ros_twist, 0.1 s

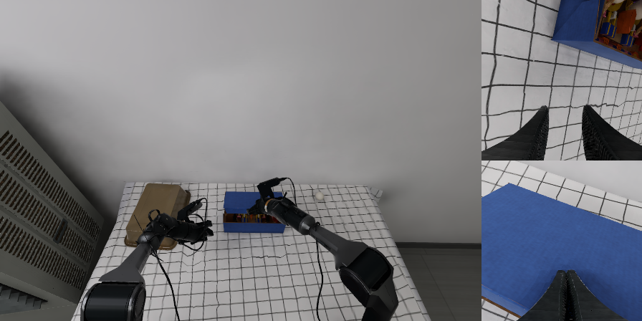R 427 -19 167, 59 29 -76, 42 -91 -2, 0. L 307 175 135, 26 -53 -81, 23 -78 58, 26. Camera -67 48 936, 69 1 -73, 1 -100 0

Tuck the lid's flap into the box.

right_twist: {linear: {x: -0.015, y: -0.002, z: -0.050}, angular: {x: 0.00, y: 0.00, z: 0.00}}
right_gripper: {position: 0.000}
left_twist: {linear: {x: -0.056, y: 0.047, z: -0.021}, angular: {x: 0.47, y: -0.21, z: -0.42}}
left_gripper: {position: 0.026}
